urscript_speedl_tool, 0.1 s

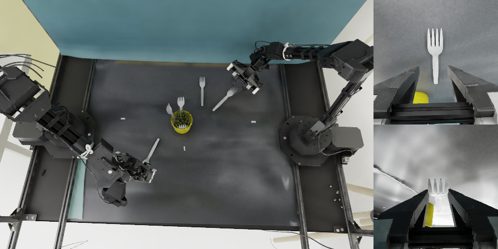R 191 896 503, -48 83 -29, 71 17 -69, 24. L -171 883 188, 15 94 30, -90 0 43, 37. Camera 951, 0 93 36, 100 0 0

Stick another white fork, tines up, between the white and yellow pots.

speedl(in_tool([-0.204, -0.110, -0.018, 0.81, 0.33, -1.26]), a=5) # right
rq_move(255) # right
speedl(in_tool([0.000, 0.000, 0.000, 0.00, 0.00, 0.00]), a=5) # left
rq_move(108) # left
